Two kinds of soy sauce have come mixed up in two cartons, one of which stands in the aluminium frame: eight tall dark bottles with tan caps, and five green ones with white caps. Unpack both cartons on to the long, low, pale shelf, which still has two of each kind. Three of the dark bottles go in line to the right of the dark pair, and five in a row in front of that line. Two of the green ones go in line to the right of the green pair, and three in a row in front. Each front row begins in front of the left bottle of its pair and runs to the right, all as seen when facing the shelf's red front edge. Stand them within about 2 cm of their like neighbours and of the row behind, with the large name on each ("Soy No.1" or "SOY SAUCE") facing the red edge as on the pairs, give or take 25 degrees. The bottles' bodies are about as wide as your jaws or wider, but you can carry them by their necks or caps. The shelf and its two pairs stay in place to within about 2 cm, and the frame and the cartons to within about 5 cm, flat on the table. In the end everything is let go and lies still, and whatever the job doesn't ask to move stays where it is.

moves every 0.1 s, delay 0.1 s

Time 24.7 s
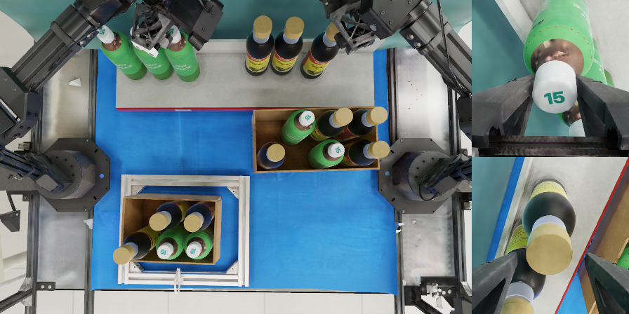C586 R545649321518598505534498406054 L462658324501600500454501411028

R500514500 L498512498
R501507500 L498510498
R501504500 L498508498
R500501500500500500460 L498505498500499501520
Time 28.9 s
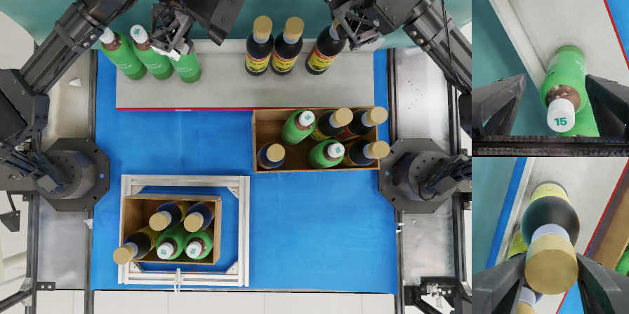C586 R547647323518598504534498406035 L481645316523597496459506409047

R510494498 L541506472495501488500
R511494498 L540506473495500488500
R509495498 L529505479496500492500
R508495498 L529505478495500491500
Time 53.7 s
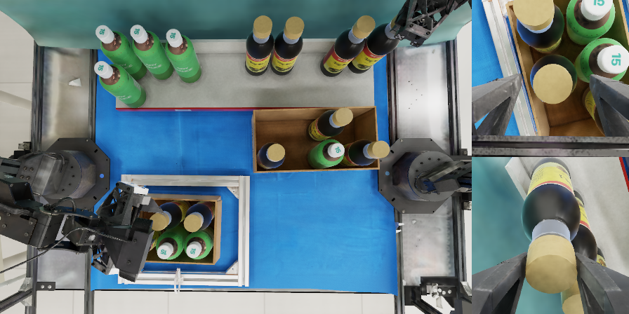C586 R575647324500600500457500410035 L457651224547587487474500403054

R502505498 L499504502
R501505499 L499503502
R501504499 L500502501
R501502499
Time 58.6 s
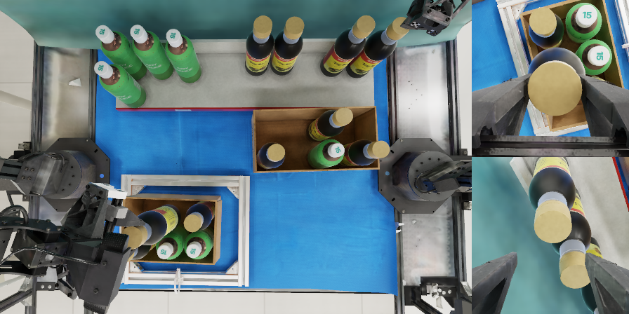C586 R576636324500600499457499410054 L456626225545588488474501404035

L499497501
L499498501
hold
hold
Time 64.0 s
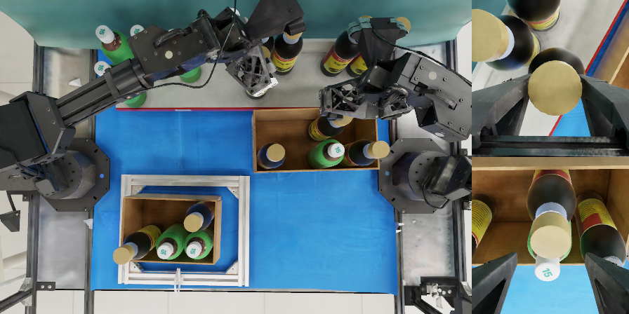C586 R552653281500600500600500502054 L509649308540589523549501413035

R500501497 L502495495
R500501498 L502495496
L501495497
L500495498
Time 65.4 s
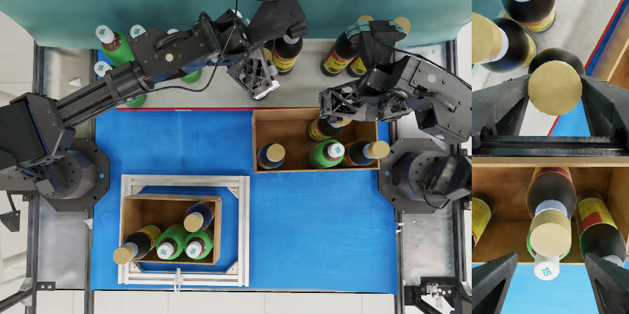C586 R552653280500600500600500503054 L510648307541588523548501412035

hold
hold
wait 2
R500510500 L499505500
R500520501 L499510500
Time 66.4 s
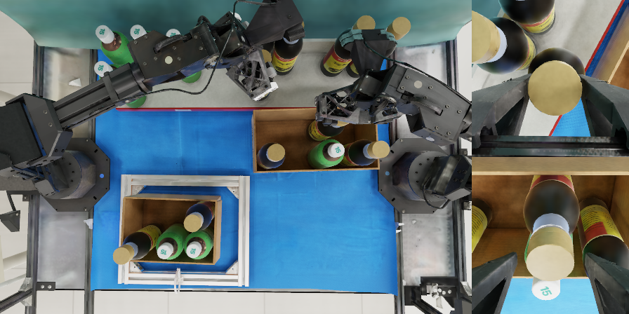C586 R552662280499600500600501503054 L510651307542588524547501412035

R501509500500500499460 L498509500499500501520
R501505500500500499460 L498507500499500501520
R500504499500500499460 L498506500500500501517
R501503499500500499466 L499515500499500503500
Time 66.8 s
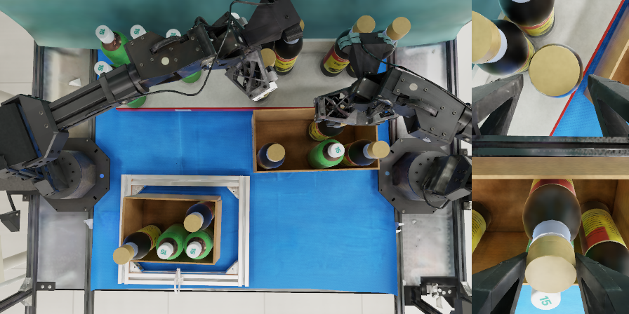C586 R552664280499600500600501503035 L510648307545586525547500412053

R501503499500500499466 L499519500498500504500
R501503499500500499466 L499518501498500504500
R500503500 L499515500499500503500
R500498500 L499499501499500503500
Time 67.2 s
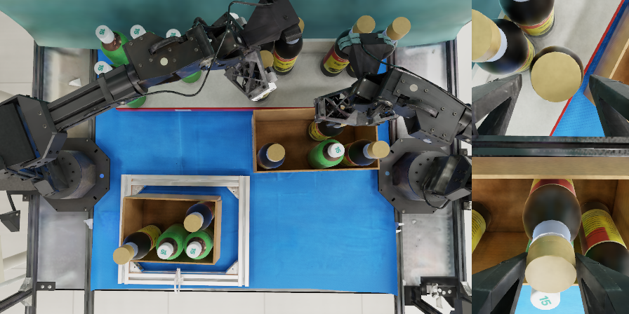C586 R552664280499600501600501503035 L510650307544587524547500412053

R500493499 L500481501
R501479500 L500464501
R500466500 L501457501
R497454502501495502490 L501465501
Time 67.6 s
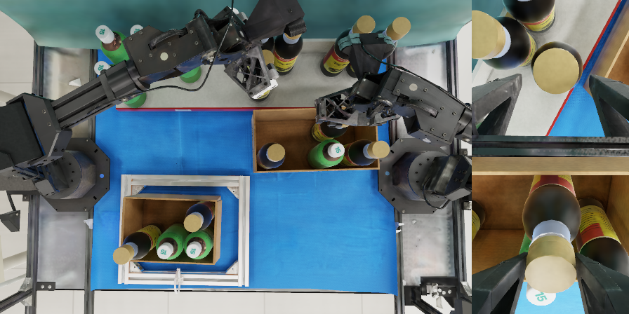C586 R554662279502600499600498503035 L509644306541588523547501412053

R496449502501489503490 L501475501
R497454502501488503490 L501483501
R497454502501488502490 L501490501
R497455502501488503490 L501494501
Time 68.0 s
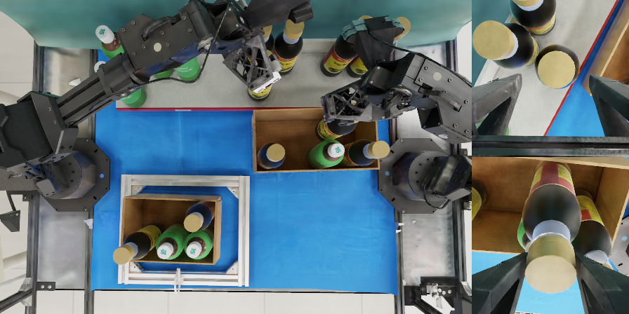C586 R553649279503600499599497515035 L509636306541588523547501412053

R498457502501489503490 L501496501
R498469502501493503490 L501497501
R498473502501494503490 L501498501
R498474501501494503490
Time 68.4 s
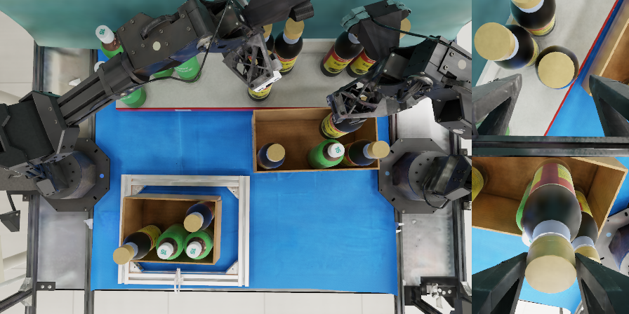C586 R553638280503600499596498528035 L509635307542588523547501412053

R499474501501495503490
R499476501501496503490
R499479502501496503490
R499482502501496503490
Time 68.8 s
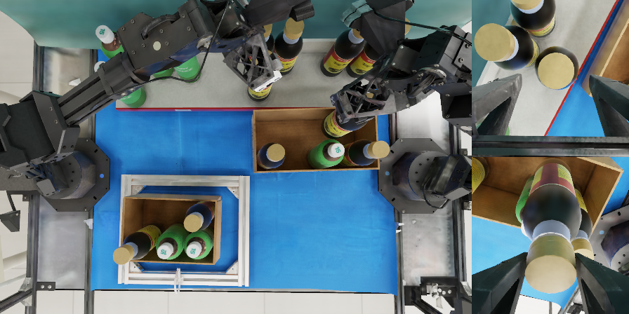C586 R553632280503600499594498535035 L509635307542588523547501412053

R500482501501497503490
R499482501502498503490
R499482501501497503490
R499485501501498503490
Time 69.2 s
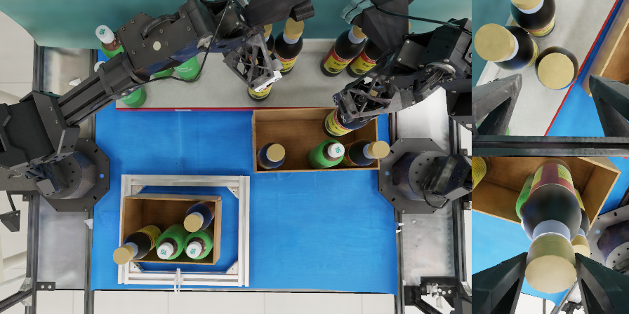C586 R553630280503600499593498537035 L509635307542588523547501412053

R500488501501499503490
R500491501501500503490
R500491501501500503490
R500491501501500503490
R500491501501500503490
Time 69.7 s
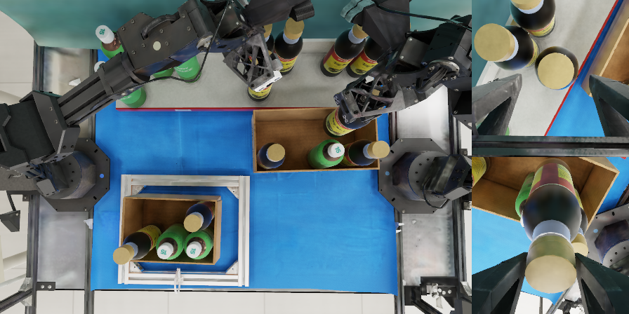C586 R553628280502600499592498539035 L509635307542588523547501412053

R499493501
R500495501
R501497501
hold
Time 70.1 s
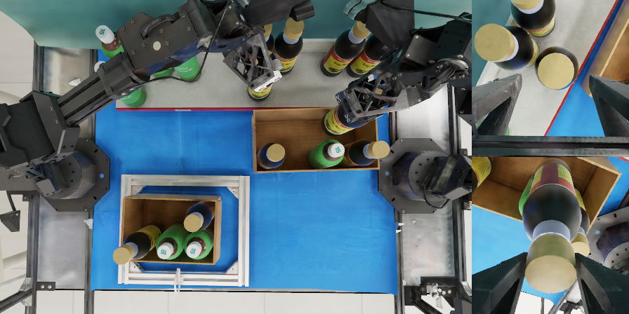C586 R552627280501600499592500539035 L509635307542588523547501412053

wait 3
R501498504501498500490 L495500490500503502494
R502498508500496500490 L491501479500506505494
R503497513501495500490 L485501467500510507500
R502498517500494500490 L482499457500512507500
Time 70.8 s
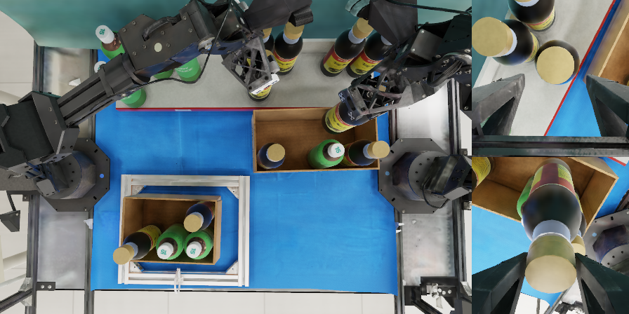C586 R553625281500600500590500543035 L508637305539589522544502410048

R500500515500495499490 L484497460500511506500
R501501515500495499490 L483498460500512506500
R500502515500494499490 L480500460501512507500
R501501516500493499490 L478501456501513507500
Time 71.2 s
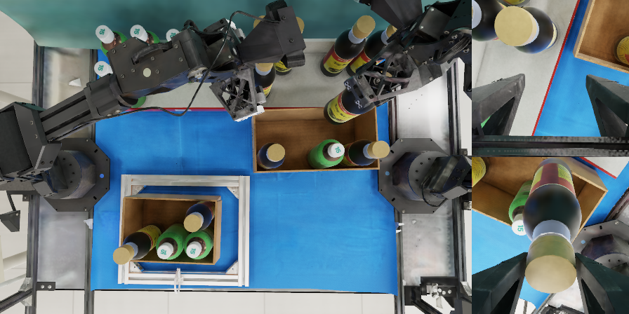C586 R554624287499600500587501549035 L503637293535592517531506405048

R500502512500496499490 L484499467500510505500
R500503512500495499490 L484500467500510505500
R500503514500493499490 L481502465500511506500
R501503516500492499490 L479503458500513506500
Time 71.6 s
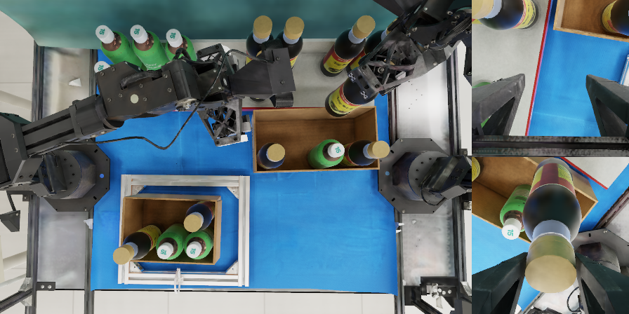C586 R555624291499600501583500556035 L497638282530594513519508402048

R501503513500496499490 L484502466500511505500
R501504512499495499490 L483502466501511505500
R501505513499493499490 L480504465501512505500
R501505515500491499490 L477505460501514506500
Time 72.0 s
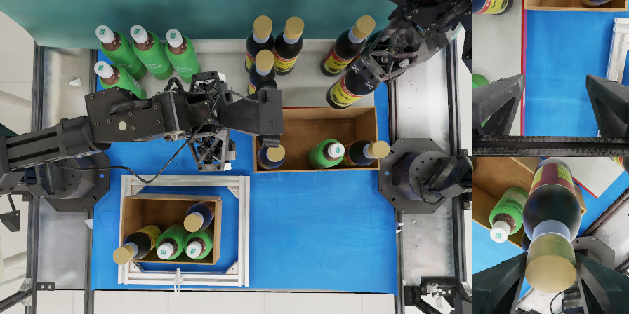C586 R556624296499600500578500563035 L492639271526596510505509401048

R501504512500494499490 L482503468500511505500
R500505510500494500490 L482505468500510505500
R500507510500492500490 L480506466500511505500
R501508512500491499490 L477507460501514506500
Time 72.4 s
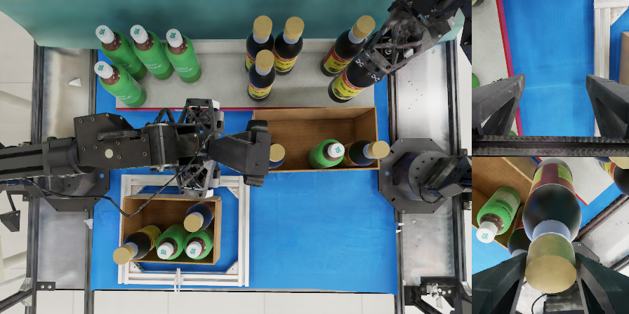C586 R557625299499600501571500570035 L487640261523597508492510401048

R500508509499494499490 L482505467501512504500
R501511508499494499490 L482506468500511504500
R501512508499492499490 L480508467500512505500
R502514509499491499490 L477509462501514506500
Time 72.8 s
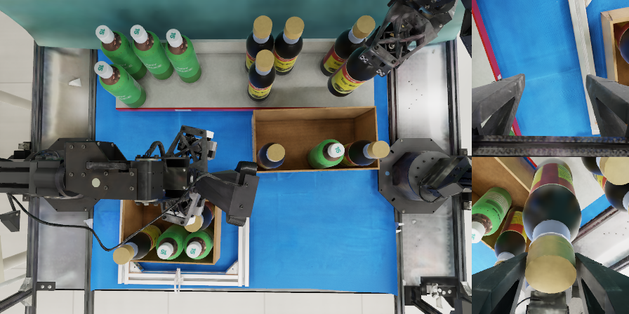C586 R558627303499600501563500578035 L480641249519598505476510403048

R501512506499494498490 L481507469501511504500
R501514505499494499490 L481508469500511504500
R501516504498492498490 L479510468500513505500
R503517505499491499490 L476511462500515506500
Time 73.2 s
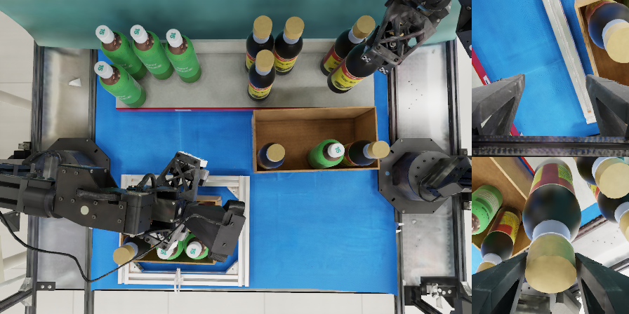C586 R558629305499600501556500583035 L475643239516599503464509407048

R503513503499494499490 L481508470500511505500
R502513502499495499490 L481510470500511504500
R503514500499493499490 L479512469501513505500
R503515500499492499490 L476513463501515505500
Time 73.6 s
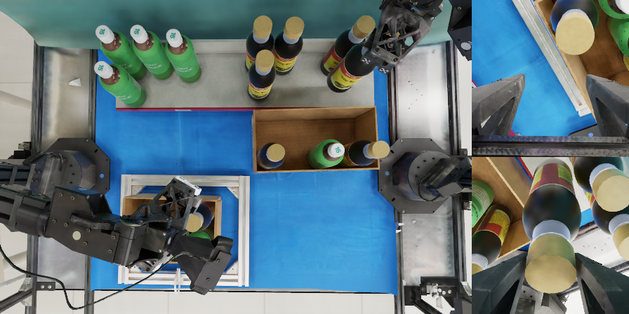C586 R559634307500600500548500588035 L469646228512599502449507414048

R504511499500494500490 L480510470500512505500
R504511499500494500490 L480512472500511505500
R505514498500493500490 L480514472501511505500
R505515498500493500490 L479515470501512505500
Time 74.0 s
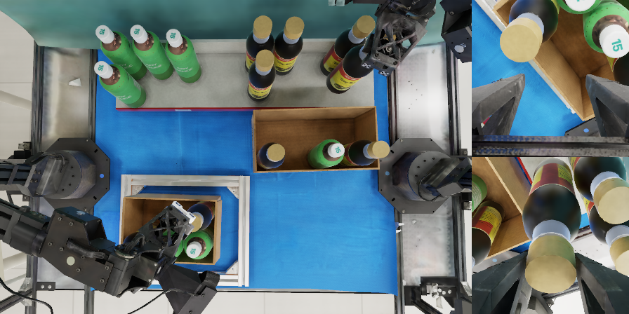C586 R559638308500600500541500591035 L464649219508600500439505421048

R504511498500496500490 L484511477500509503500
R503510497500496500490 L486513483500507504500
R503511497500496500490 L488514486501506504500
R503512497500496500490 L487514485501507504500
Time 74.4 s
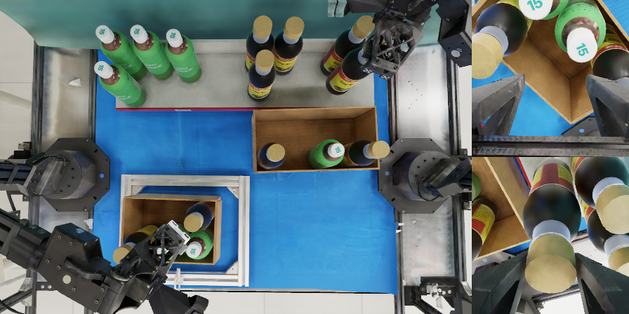C586 R560641308500600500535500594035 L460652212506600500432504427048

R503510497500497500490 L488514485501507504500
R503508497 L490512489501505504500
R503507498500498500490 L493513494501503503500
R503508498 L495515496501502503500
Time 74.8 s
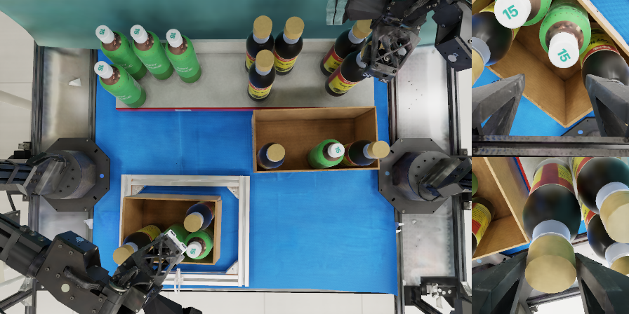C586 R561644308500600500531500595035 L458654208505600499428503431048

R502509497499498500490 L495516497502501503500
R502510497499498500490 L495516497502501503500
R502510496499497500490 L495517497502501503500
R502507497 L495513498
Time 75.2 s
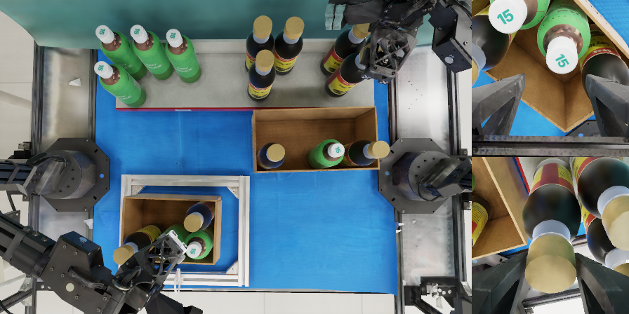C586 R561647308500600500529500596035 L458656208504600499427503432048

R502504497 L495510499
R502502497 L495508499
R502502497 L495508498
R502501497 L495508498
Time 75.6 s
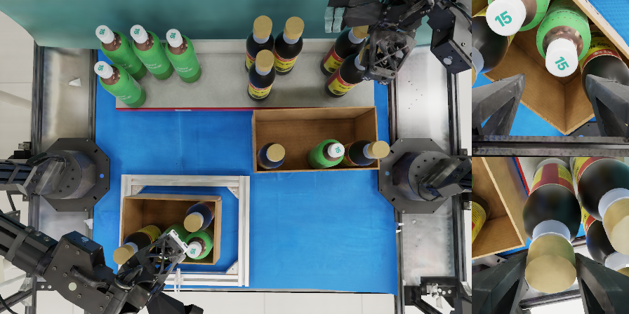C586 R561648308500600500527500596035 L458658208504600500427503432048

R501501497 L496505498
L498504499
L499502500
hold
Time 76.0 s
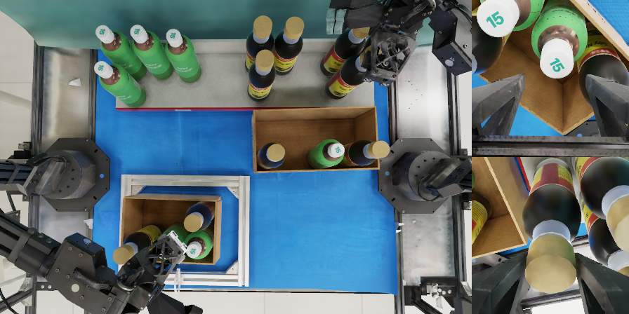C586 R562648307500600499527501596035 L457659207502600500427502432048

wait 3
L499511500
L499523501
R499506500 L499529501
R500511500 L500530500
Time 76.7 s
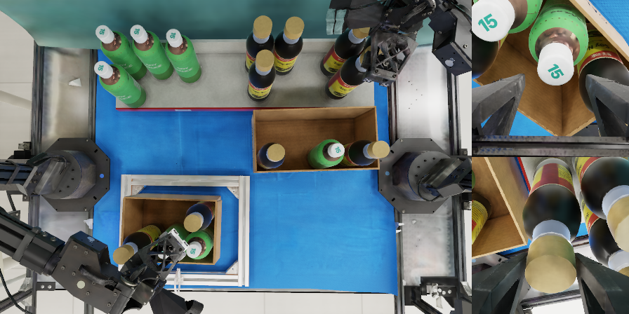C586 R562649307500600499527501596035 L456666208502600501427502432048

R500512501 L500523500
R500511500 L500516500
R500508500 L500509500
R499506500 L501505500
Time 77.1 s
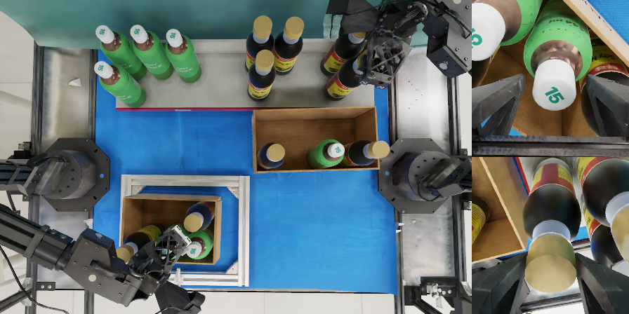C586 R562652307500600499527501596035 L456672208502600501427502432048

R499503501501500500520 L501502500499500499460
R499504501500500500520 L500501500499500500460
R499504501500500500517 L501500500500500500466
R500505500 L501499500500500500472
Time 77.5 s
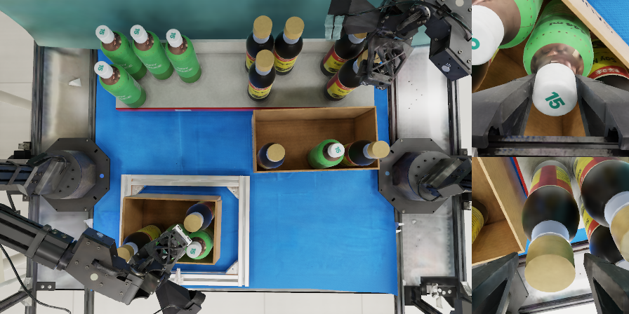C586 R562652307498600501527500596053 L456673208502600501427502432028

R500505500 L500500500500500500472
R500505500 L500500500500500500472
R500504500
R499491500 L500495500
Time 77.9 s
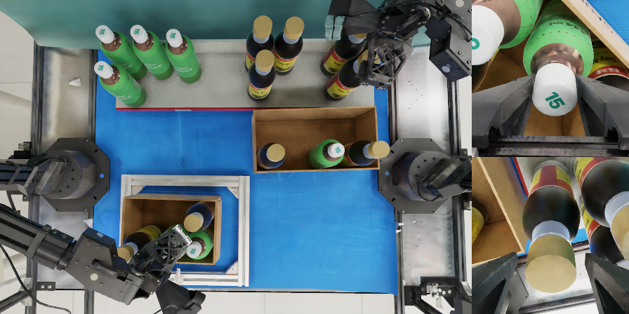C586 R562652307498600501527500596054 L456673208502600501427502432028

R499479500 L500490500
R500465501 L500476500
R499459501 L502463499
R499466501 L503453498498500497490
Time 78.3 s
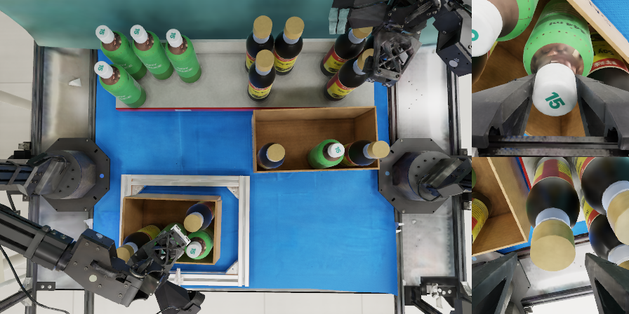C586 R562643307499600500527500596054 L455669208499600502427501432028

R499476501 L503449499498500497490
R499484502 L502451499498500496490
R498490502 L501451500498500496490
R499494502 L501451500498500496490
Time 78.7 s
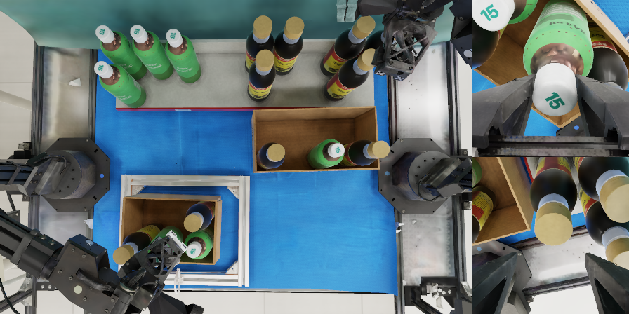C586 R562637307499600500527501596054 L456656208499600502427501432028

R499497502 L501453501498500496490
R499498502 L500466501498500496490
R499498502 L501471500498500497490
R498498502 L501473500498500497490
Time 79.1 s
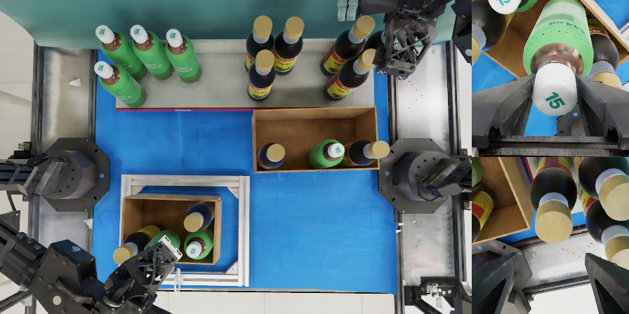C586 R562636307499600500527501596054 L456647208500600502427501432028

R499499502 L501473500499500497490
L501477500
L502481501
L502483500
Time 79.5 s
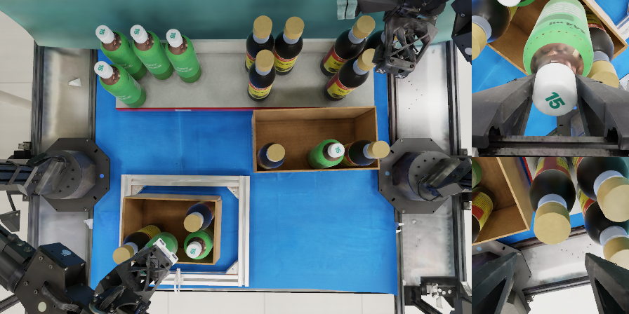C586 R562636307499600500527500596054 L455640208500600501427501432028

L502485500
L502485500
L501485500
L501487500
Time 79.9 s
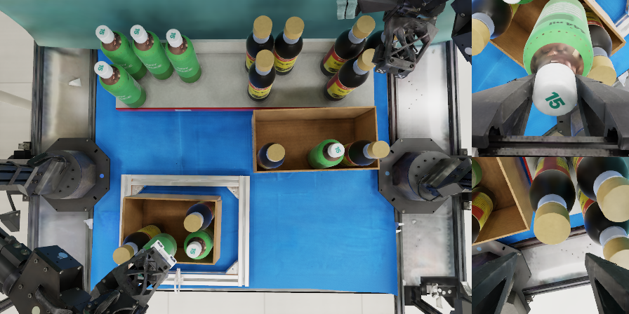C586 R562636307499600500527500596054 L456637208500600501427501432028

L501490500
L502492501
L502493500
L502493500
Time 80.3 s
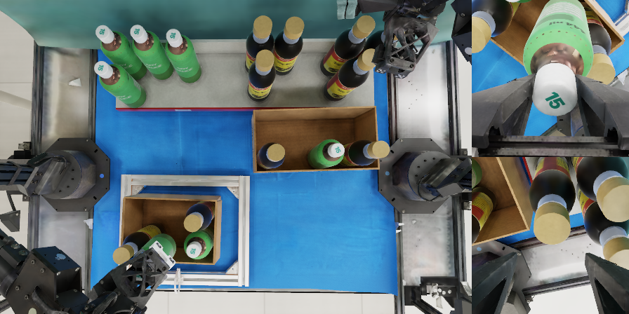C586 R562636307499600500527500596054 L455636208500600501427501432028

L502493500
L501494500
L500497500
L500498500
